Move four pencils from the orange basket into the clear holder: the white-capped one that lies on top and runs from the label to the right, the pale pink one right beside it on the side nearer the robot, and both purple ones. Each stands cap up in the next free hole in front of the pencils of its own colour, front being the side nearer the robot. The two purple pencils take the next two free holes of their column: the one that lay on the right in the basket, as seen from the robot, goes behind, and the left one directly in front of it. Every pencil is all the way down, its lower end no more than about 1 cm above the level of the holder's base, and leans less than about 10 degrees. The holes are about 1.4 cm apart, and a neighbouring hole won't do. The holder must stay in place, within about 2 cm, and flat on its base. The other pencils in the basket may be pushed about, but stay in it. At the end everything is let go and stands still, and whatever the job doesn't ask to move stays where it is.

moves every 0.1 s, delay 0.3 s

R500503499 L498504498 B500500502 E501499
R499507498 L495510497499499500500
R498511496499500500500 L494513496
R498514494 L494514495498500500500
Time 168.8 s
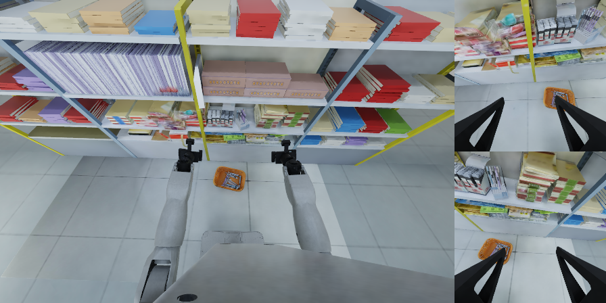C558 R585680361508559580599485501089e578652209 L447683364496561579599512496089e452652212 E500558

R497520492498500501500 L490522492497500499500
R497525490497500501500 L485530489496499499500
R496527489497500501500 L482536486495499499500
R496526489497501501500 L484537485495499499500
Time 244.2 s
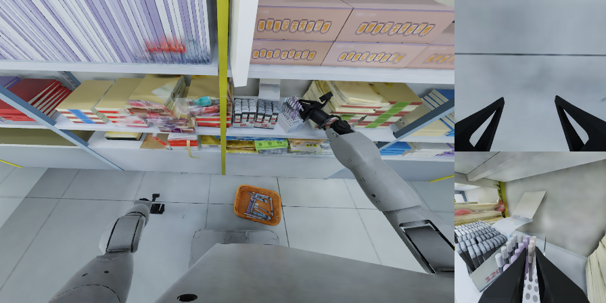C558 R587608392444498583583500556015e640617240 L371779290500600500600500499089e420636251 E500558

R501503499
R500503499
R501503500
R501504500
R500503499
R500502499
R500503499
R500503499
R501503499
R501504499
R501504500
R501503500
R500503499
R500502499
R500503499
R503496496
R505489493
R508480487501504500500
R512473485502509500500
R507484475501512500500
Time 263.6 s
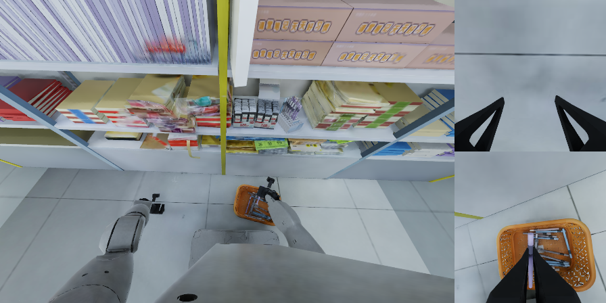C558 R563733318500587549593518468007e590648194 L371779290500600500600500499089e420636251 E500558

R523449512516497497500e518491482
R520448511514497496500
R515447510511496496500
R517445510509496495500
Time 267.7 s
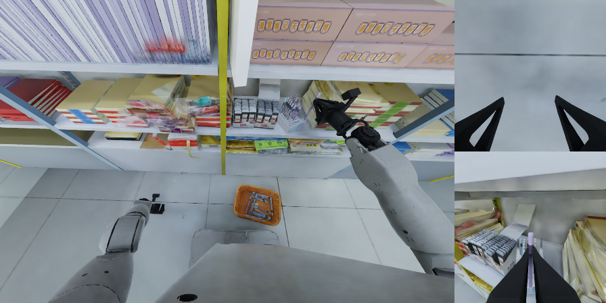C558 R591589371465502594594500535007e643619220 L371779290500600500600500499089e420636251 E500558

R499515506e489511502
R501513502e492509498
R502514502
R501516502
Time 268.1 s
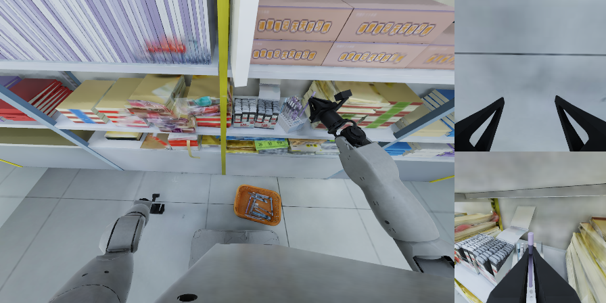C558 R589592376464495593593500536007e639623224 L371779290500600500600500499089e420636251 E500558

R501514501
R500512501
R501512501
R500512501
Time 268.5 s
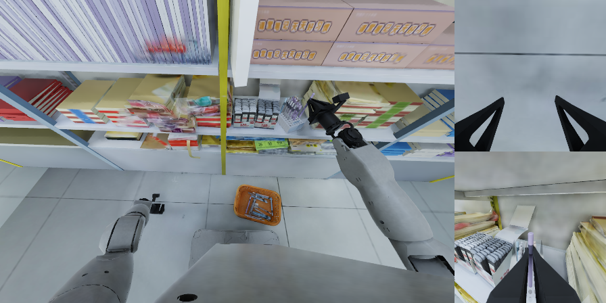C558 R590595377465494593594499535007e637624224 L371779290500600500600500498089e420636251 E500558

R500512500
R500510500
R500508500
R500506501
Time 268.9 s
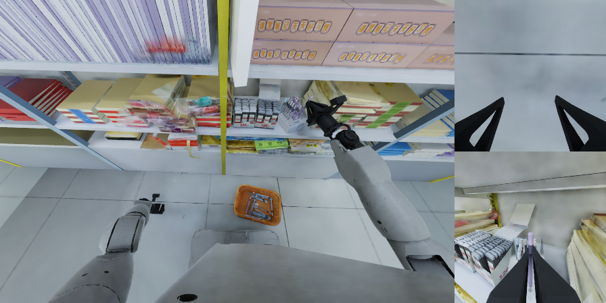C558 R590598377465494593594499535007e636625224 L371779290500600500600500498089e420636251 E500558

R501504500
R501504500
R501503500
R501503500
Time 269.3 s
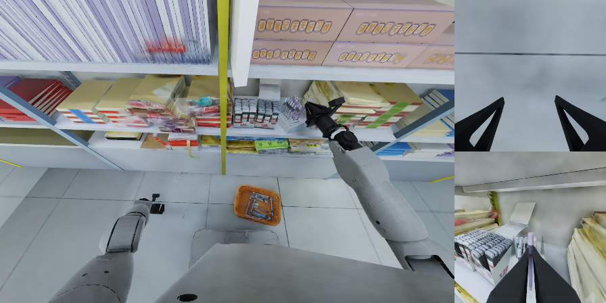C558 R590599377465494593594499535007e636625223 L371779290500600500600500498089e420636251 E500558

R500503500
R501503500
R501503500
R501503501
R500503500
R500502500
hold
R500502500
R500502500
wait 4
R500504500
R500506500
R500509499
R500510499
R499510501
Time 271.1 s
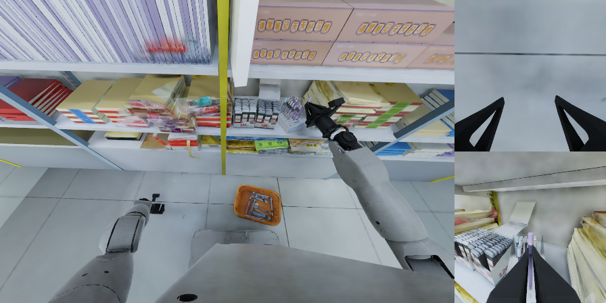C558 R590600377465494593594499535007e636625223 L371779290500600500600500498089e420636251 E500558

R499509502
R500508503
R500508502
R500510502
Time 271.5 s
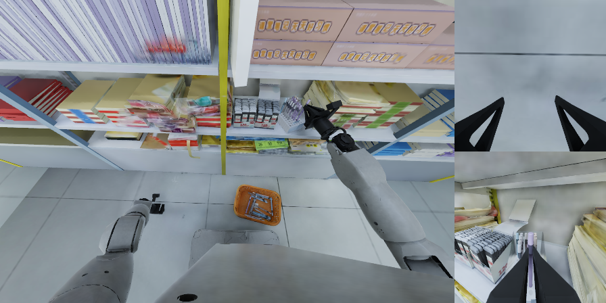C558 R590603377465494593594499535007e635626222 L371779290500600500600500498089e420636251 E500558

R500510501
R500505501
R500502501
hold
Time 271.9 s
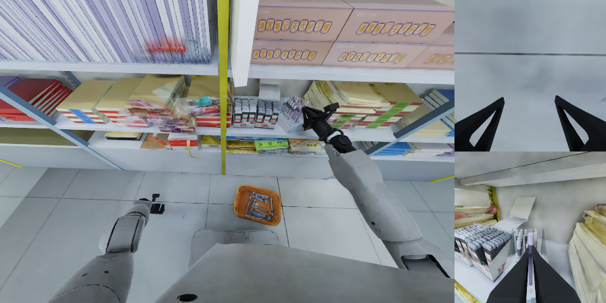C558 R590606377465494593594499535007e635626222 L371779290500600500600500498089e420636251 E500558

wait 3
R500502500
R500502500
hold
hold
R500506500
R500510500
R500512500
R500508500
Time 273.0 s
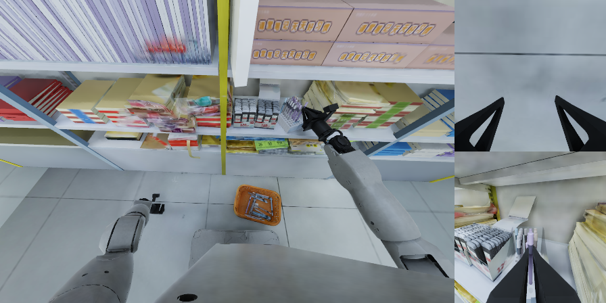C558 R590607378465494593594499535007e634627222 L371779290500600500600500498089e420636251 E500558

R500507499
R500507499
R500509500
R500511500
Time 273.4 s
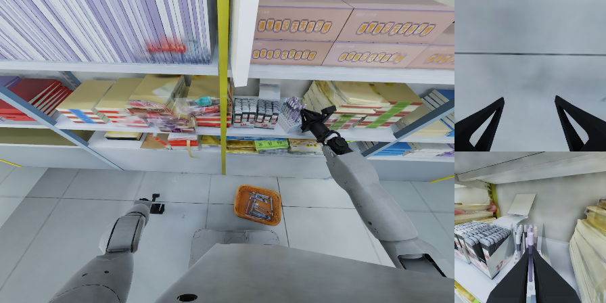C558 R590609378465494593594499535007e634627222 L371779290500600500600500498089e420636251 E500558

R500508499
R501504499500500501514
R501502499500500501507
R500502500
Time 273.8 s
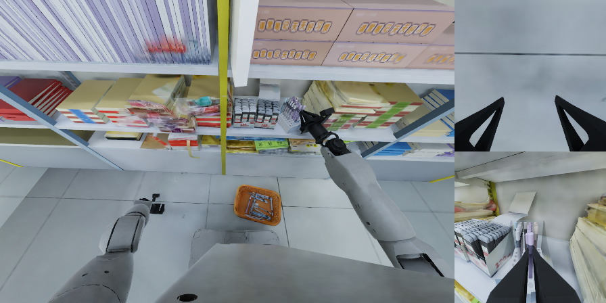C558 R589612378465494593594499535007e633628222 L371779290500600500600500498089e420636251 E500558

R500502500
R502502500
R502501500
R501502500
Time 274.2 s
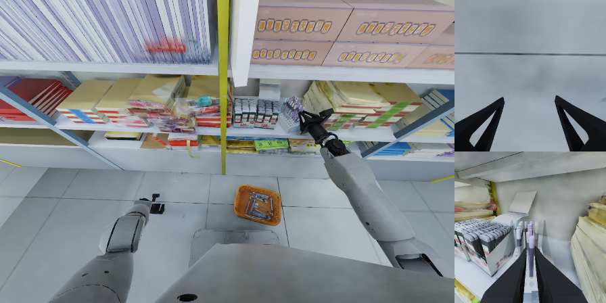C558 R589612378464494593593499536014e633628221 L371779290500600500600500498089e420636251 E500558

R501502500
R502502500
R502502500
R501502500
R501502500
R502502500
R501502500
R501502500
R501502500
R501502500
R501502500
R500502500
R500502500
R504501491
R507500482
R510501472
R510497468
R511498465499502498500
R507502463498504498500
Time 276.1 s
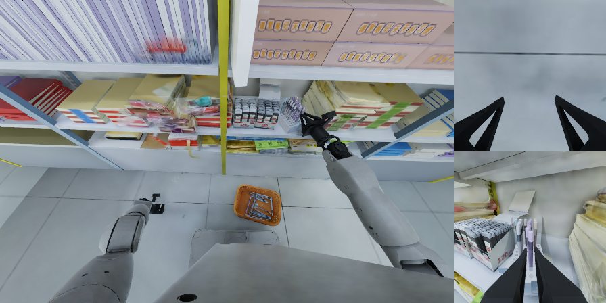C558 R591613374465494593594501535014e634627217 L371779290500600500600500498089e420636251 E500558

R503505464498503499500e503496463
R496514466495508499500
R491519468493515498500
R480523469492515499500
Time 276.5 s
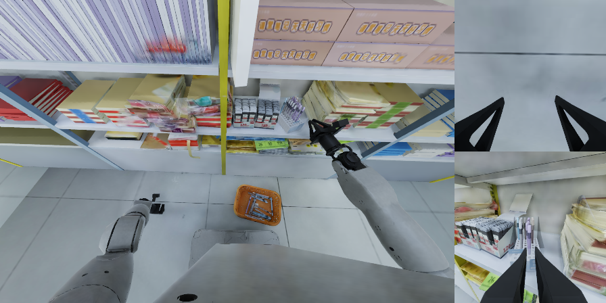C558 R596611360469495595595500532014e638624204 L371779290500600500600500498089e420636251 E500558

R479525471492514500500
R488514484495508500500
R490516488496505502506
R491522489495507502506
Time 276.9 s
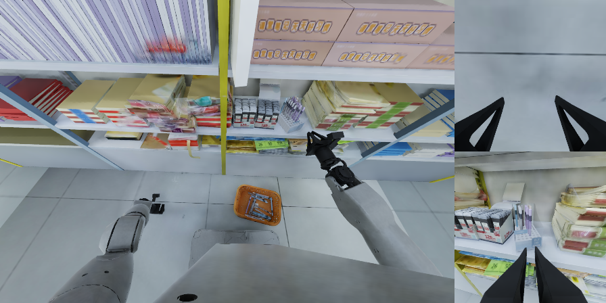C558 R593619349489506599599499511014e633626192 L371779290500600500600500498089e420636251 E500558

R488528487493508502500
R482536488492503505500
R488534492494501505500e478513490
R492533495495502505500e479512492
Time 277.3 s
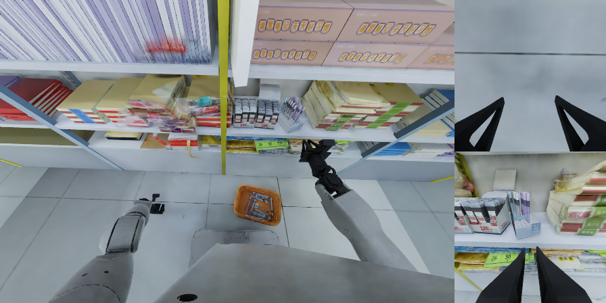C558 R592625344500512599600501500019e627630188 L371779290500600500600500498089e420636251 E500558

R495525497496502503500
R492526497496501503500
R492530497495501504500
R492536496494501505500
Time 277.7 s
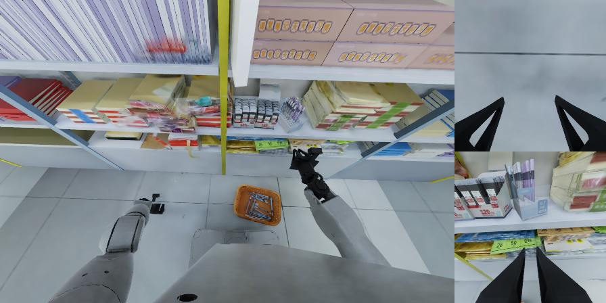C558 R585640340502522598600508497019e618635184 L371779291500600500600500498089e420636251 E500558

R492526496496501504500
R493524497496501503500
R492530497495501504500
R490535496494502505500e480510497
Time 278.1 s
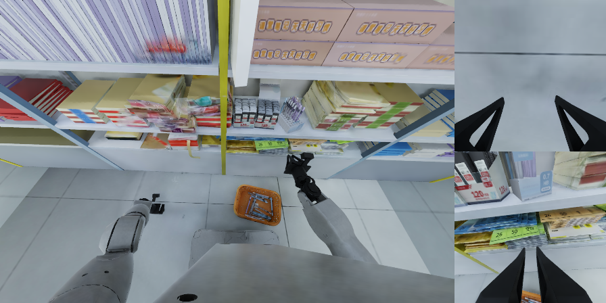C558 R582652339501529596599513495019e614637183 L371779291500600500600500498089e420636251 E500558

R492525497496501504500e483508498
R491523498496501504500
R491530497495502504500
R490536496494502504500
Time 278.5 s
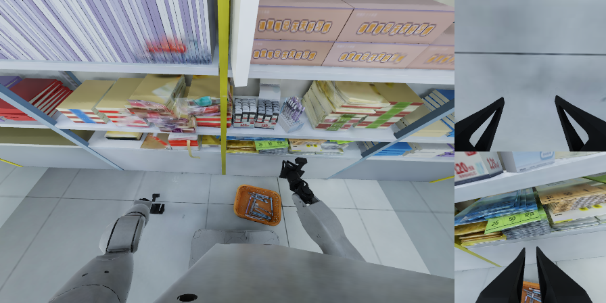C558 R580664337502536593598518491019e609639182 L371779291500600500600500498089e420636251 E500558

R491526498496501503500
R492522499496501503500
R493527500495502504500
R491532499495503504500
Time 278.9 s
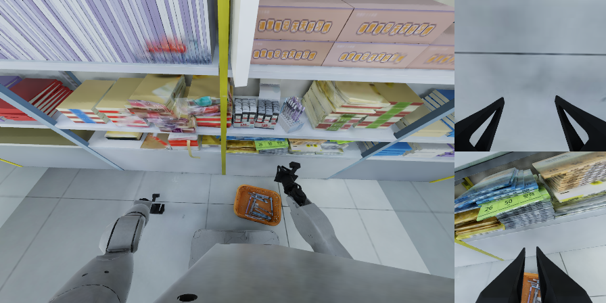C558 R577675335501542591597522488019e604641181 L371779291500600500600500498089e420636251 E500558

R491524499496502503500
R489524497495501503500
R491528497494501503500
R491532497493502503500e480508504
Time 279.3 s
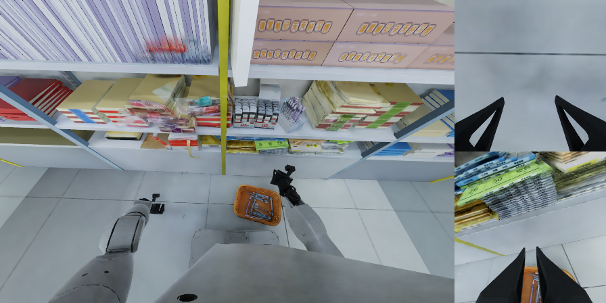C558 R575686334502549587595525484019e599643182 L371779291500600500600500498089e420636251 E500558

R492523498495502502500e483507503
R489522496494501502500
R489527494492501501500
R489531494490501501500
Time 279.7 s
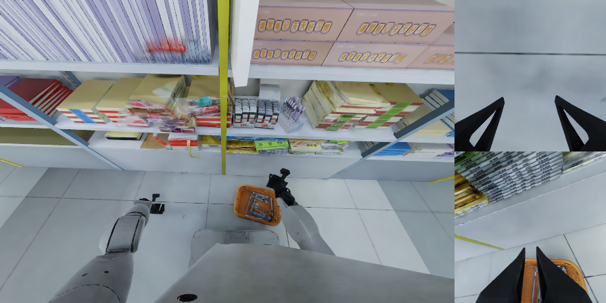C558 R571699331501557582594528479019e594644183 L371779291500600500600500498089e420636251 E500558

R491522496493501501500
R488520495493500501500
R489526492490500500500
R486531491489500500500
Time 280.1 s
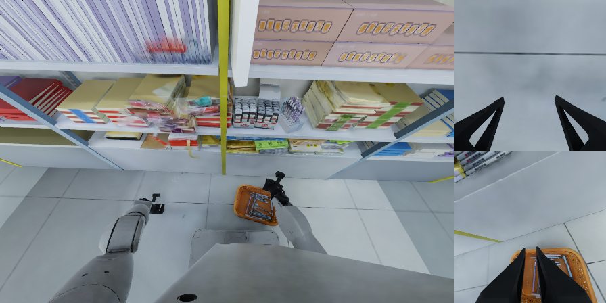C558 R567711327502567574593527474019e589646184 L371779291500600500600500498089e420636251 E500558

R489520496493500500500
R489519496493500501500
R489525493490500500500
R487530492489500500500e479506511
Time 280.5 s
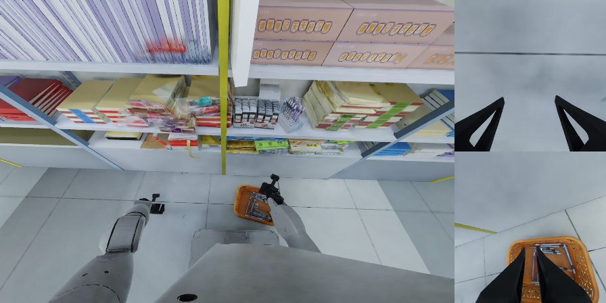C558 R563721323502576565593523470019e585647187 L371779291500600500600500498089e420636251 E500558

R488519496493500501500e483505507
R487519495493500501500
R489525493491500500500
R489530492489500499500
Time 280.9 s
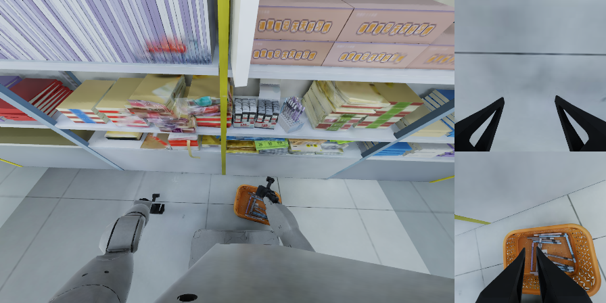C558 R559732319501584554592519467019e580649190 L371779291500600500600500498089e420636251 E500558

R492519497493500500500
R489518498493500501500
R489525494490500500500
R488531493488500500500
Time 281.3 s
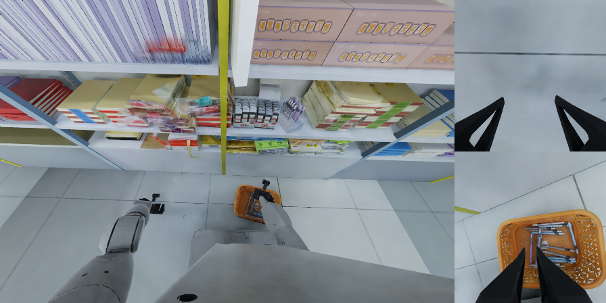C558 R555742314501591542592515465019e574650194 L371779290500600500600500498089e420636251 E500558

R488532497487500501500
R492533501486500500500
R496525506489500500500
R499521510493500500500
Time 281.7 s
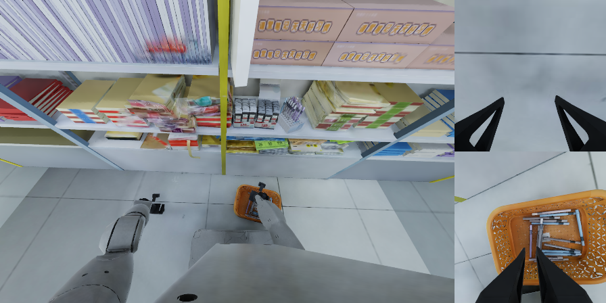C558 R551753309501596527592510463019e569651200 L371779290500600500600500498089e420636251 E500558

R500521508494500500500
R500521506495500500500
R498516506496500500500e503500525
R499511506e505500520
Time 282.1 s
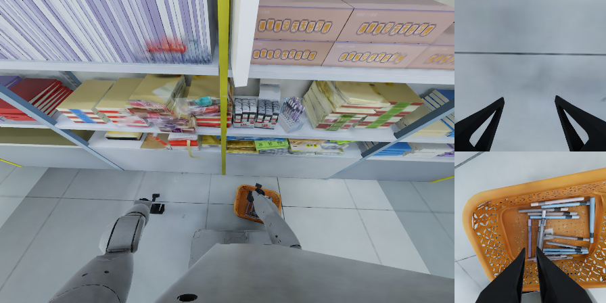C558 R550763309500599513592505462019e565651211 L371779290500600500600500498089e420636251 E500558

R502508508
R506507508
R505508505
R504507505
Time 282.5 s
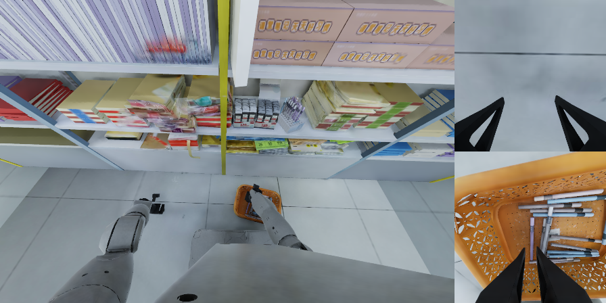C558 R547771308499600506592503462019e565651220 L371779290500600500600500498089e420636251 E500558

R502506506
R501506506
R501504506
R501501507e505500508
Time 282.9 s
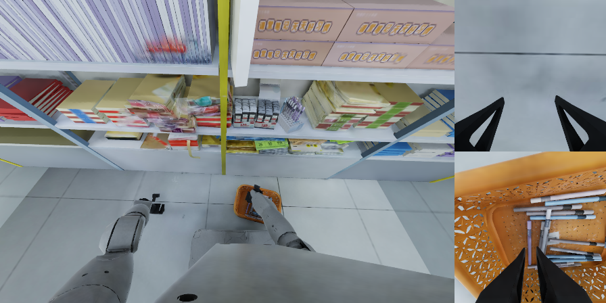C558 R549774308500600506592503461019e565651223 L371779290500600500600500498089e420636251 E500558

R501500506e506501506
R502499507
R506499506
R505499505
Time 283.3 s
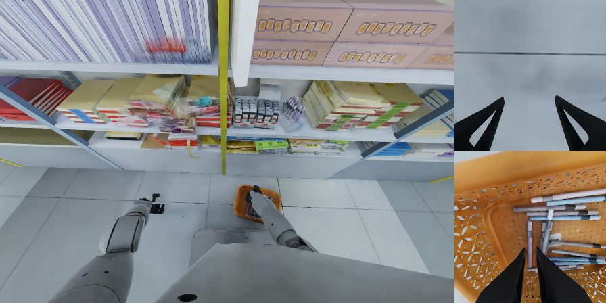C558 R548776308499600506592503461019e565650225 L371779290500600500600500498089e420636251 E500558

R503499505
R503500505
R503500505
R503499505
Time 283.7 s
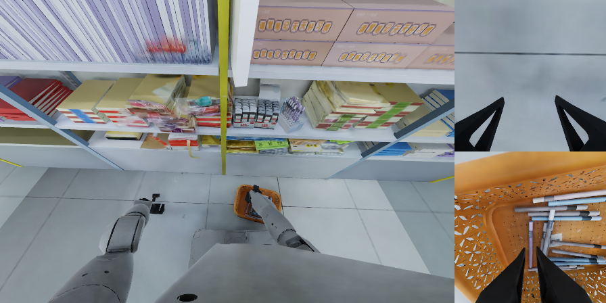C558 R548776309499600506592503462019e566650225 L371779290500600500600500498089e420636251 E500558

R502499504
R502500504
R502501503
R502500503
R502500504
R502500504
R502499504
R502500504
R502500504
R502500504
R501506504
R501511505
R500511505
R499507506
R496505506
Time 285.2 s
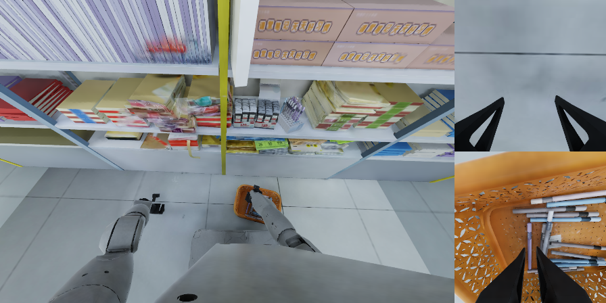C558 R549778309500600506592502461019e565650227 L371779290500600500600500498089e420636251 E500557

R497506505
R498507504
R499507504
R498506504
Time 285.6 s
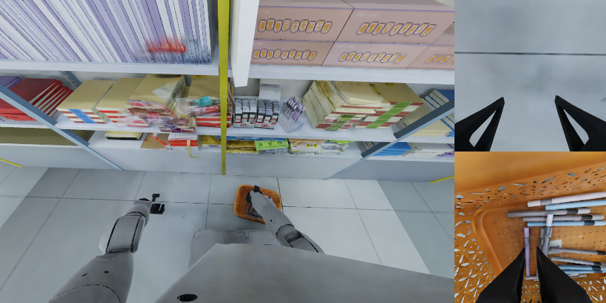C558 R550781309500600506592502461019e565649231 L371779290500600500600500498089e420636251 E500557

R498503505
R498501505
R498500505
R499500504
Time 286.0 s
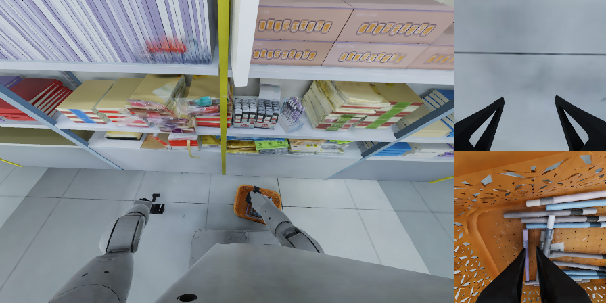C558 R550784309500600506592502461019e563649234 L371779290500600500600500498089e420636251 E500557

R498500503
R498500503
R498500503
R498500503
R498500503
R499500503
R499500502
R500501502
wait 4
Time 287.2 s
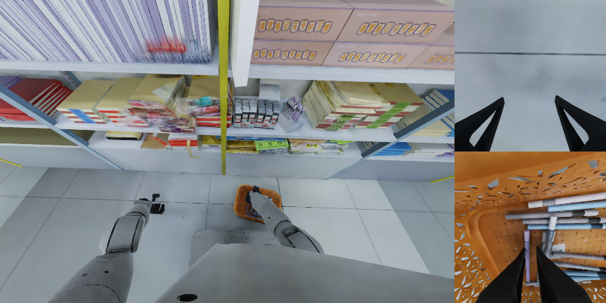C558 R550784310500600507592502461019e563648235 L371779290500600500600500498089e420636251 E500557

hold
R497502500
R495504500
R495505500
R496505501
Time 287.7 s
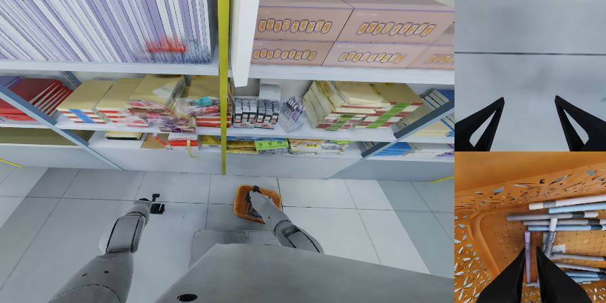C558 R550784310501600507592502461019e563648236 L371779290500600500600500498089e420636251 E500557

R499504502
R500505501
R500505501
R500505500
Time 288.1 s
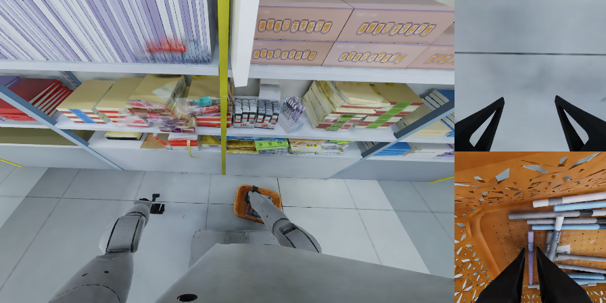C558 R548785310500600507592502461019e561648238 L371779290500600500600500498089e420636251 E500557

R499503501
R500502501
hold
hold
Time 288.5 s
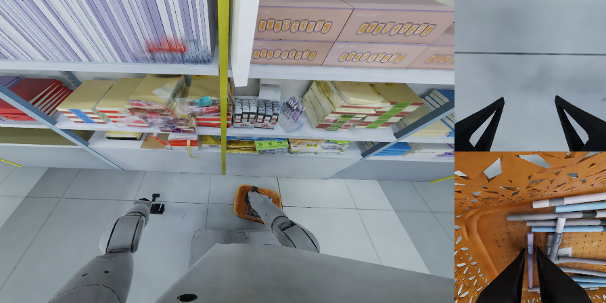C558 R548787310500600507592502461019e560647240 L371779290500600500600500498089e420636251 E500557

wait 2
R500501500499500500495
R500501499499500500495
R500501500500500500492
R500502499500500500494
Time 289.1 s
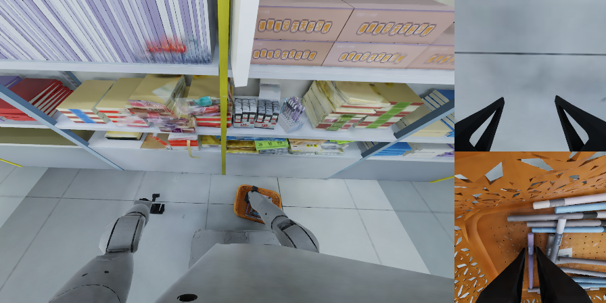C558 R548787310500600507592502461018e560646241 L371779290500600500600500498089e420636251 E500557

R501502499500500500495
R501501499499500500495
R501502498499500500495
R501502499500500500495
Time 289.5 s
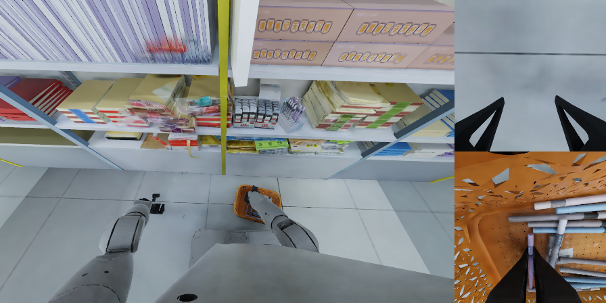C558 R548787310500600507592502461008e560646241 L371779290500600500600500498089e420636251 E500557

R501502499500500500506
R501502499
R502497501
R503492503
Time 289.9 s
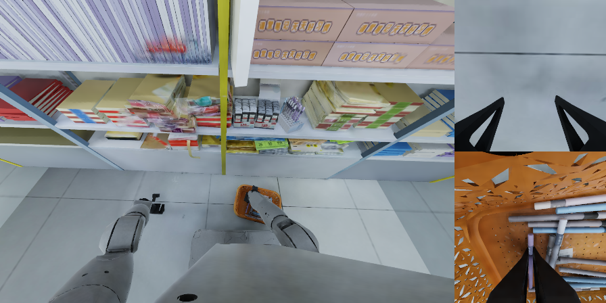C558 R548787310500600507592502461007e560646241 L371779290500600500600500498089e420636251 E500557

R502482503
R504476497
R505468492
R503463489
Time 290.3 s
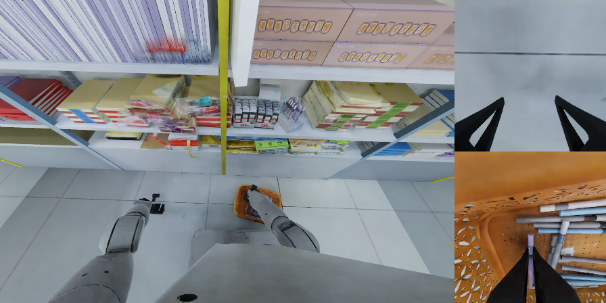C558 R547783313500600507593503462007e561647238 L371779290500600500600500498089e420636251 E500557

R501468491
R500476494
R501489496
R503498498
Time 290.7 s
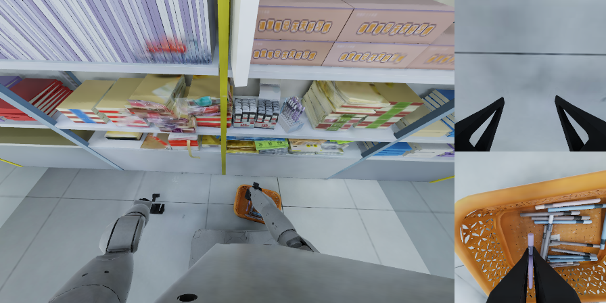C558 R547769312500600507592502462007e566650224 L371779290500600500600500498089e420636251 E500557

R503502498
R503502498
R503502498
R503501498
